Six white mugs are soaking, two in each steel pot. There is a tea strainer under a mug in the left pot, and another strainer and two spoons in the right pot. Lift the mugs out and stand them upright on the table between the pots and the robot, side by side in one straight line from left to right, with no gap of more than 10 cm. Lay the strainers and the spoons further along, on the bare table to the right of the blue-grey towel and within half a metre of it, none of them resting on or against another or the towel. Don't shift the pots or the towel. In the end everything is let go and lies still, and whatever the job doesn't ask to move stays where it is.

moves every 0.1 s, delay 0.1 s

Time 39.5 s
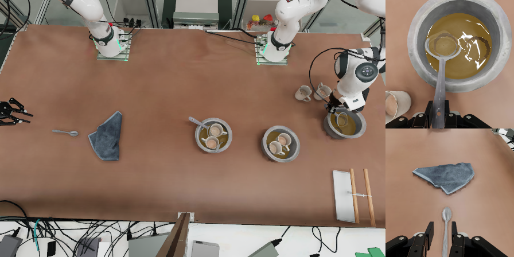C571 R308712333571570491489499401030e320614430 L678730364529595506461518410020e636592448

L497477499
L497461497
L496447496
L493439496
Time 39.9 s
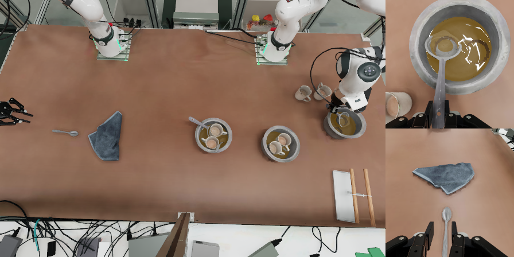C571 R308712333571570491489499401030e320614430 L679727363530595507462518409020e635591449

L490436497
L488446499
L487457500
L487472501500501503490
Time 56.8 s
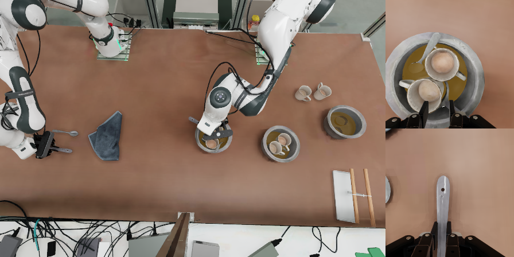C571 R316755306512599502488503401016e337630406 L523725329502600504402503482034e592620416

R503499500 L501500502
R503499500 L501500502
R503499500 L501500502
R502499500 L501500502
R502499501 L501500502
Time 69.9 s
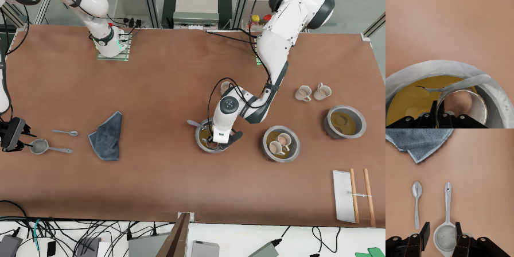C571 R317713306512599502488503401042e341613416 L531746320500599489420493440007e592624412

L500500499499498500493
L500493499499499500493
L500486499
L500476500
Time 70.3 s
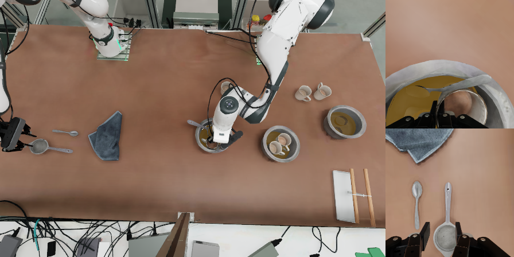C571 R317713306512599502488503401042e341613416 L531746320500599489422493438007e592624412

L501466501
L503452503
L505439506
L505435507
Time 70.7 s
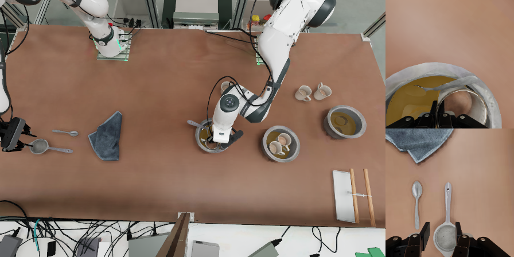C571 R317713306512599502488503401042e341613416 L530739318499599488422492438007e593622414

L505435508
L505448509
L504460510
L503477510
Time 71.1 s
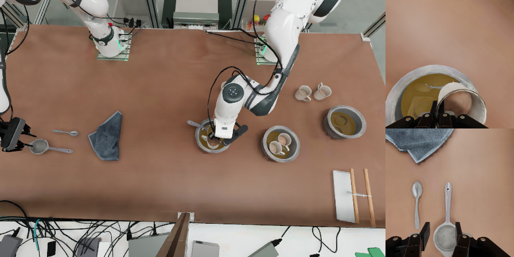C571 R317713306512599502488503401042e341613416 L531722317500599486422492438007e595616418

L502488510
L502494509
L502495509
L502495507
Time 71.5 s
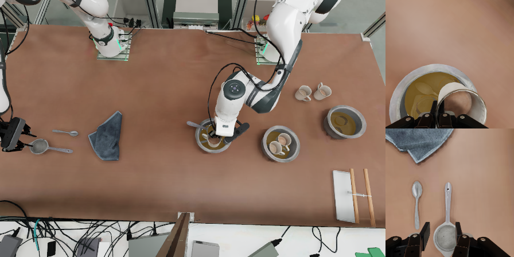C571 R317713306512599502488503401042e341613416 L531719318501599487422492438007e596614419

L502494506
L503495504
L503497503
L503500502
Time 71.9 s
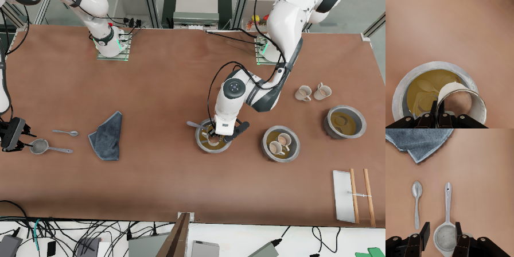C571 R317713306512599502488503401042e341613416 L530718319500599488422493438007e596613420

L503502502
L502502501
hold
hold
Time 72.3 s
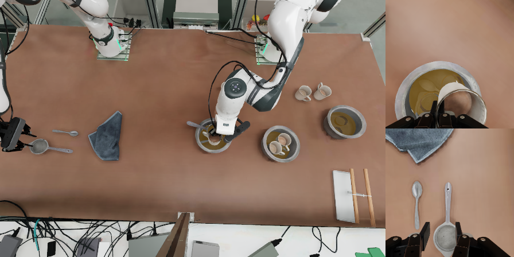C571 R317713306512599502488503401042e341613416 L531718320501599489421494439007e597613420

hold
hold
hold
hold
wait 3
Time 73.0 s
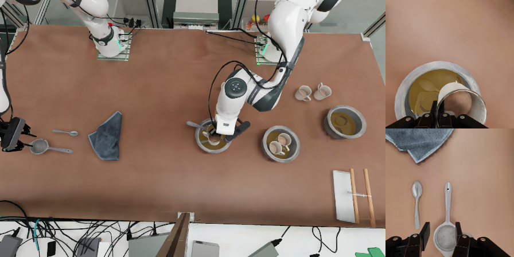C571 R317713306512599502488503401042e341613417 L531718320500599488421493439007e597613420

hold
R507500501 L504498504
R514500502 L507495509
R529499504500500499500 L516494522501505500493
R541498506500501499500 L524493534502511500493
R559497508501503499500 L535493551502519500493
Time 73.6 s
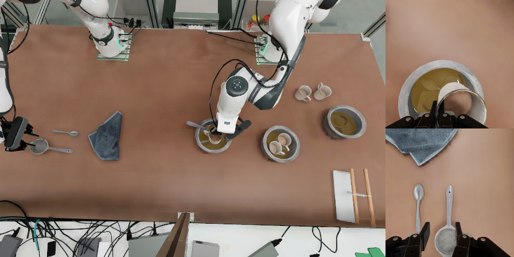C571 R320713307512599502490504401042e343612417 L533717322500599489420493441007e599610422

R572496511501504498500 L544494563502524501493
R584496513501505498500 L552494575502527501493
R591496515501505497500 L558495583502528501493
R594495516501505497500 L561494587501528501493
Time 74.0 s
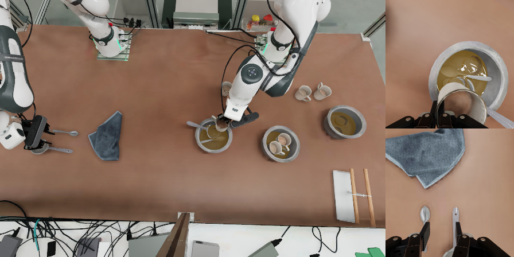C571 R341713310512599504489506401042e349608420 L543717339496600493408494462007e607600433

R595495517501505497500 L561494588500529502493
R595495516501506496500 L560493587499529502493
R595495515501506496500 L559493585499529503493
R594495514501506496500 L555498580498529503493
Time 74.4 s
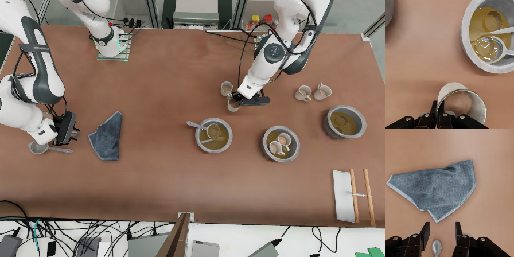C571 R369712315512599506487507401042e358603424 L560718364492600497401492492007e617591453

R594495513501506496500 L552502575497530504493
R595495513502506495500 L544516562497525503493
R595495513502506495500 L535528551497520503493
R595495512502506495500 L520542534498512503493
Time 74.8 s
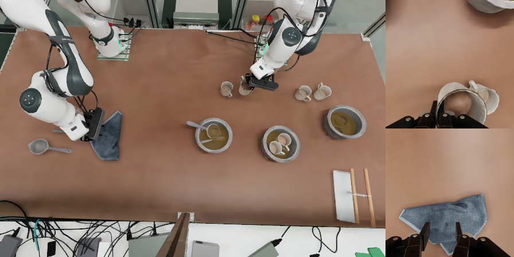C571 R397711320513599507485509402042e365602425 L577722386489599500403490520007e625588472

R596495511502506495500 L508552522498507502493
R597495509502506495500 L499550509499504502493
R598496507502506495500 L494548500
R599496504503506495500 L490540494
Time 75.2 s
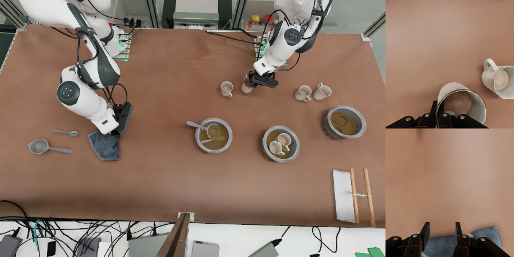C571 R424710327514599508483510402042e372602425 L583735396487599497405488527007e626588472

R600499501503506495500 L489533491
R600501499504506495500 L489527491
R599503499505505496500 L487522489
R598504499505505497500 L487515488501501501523
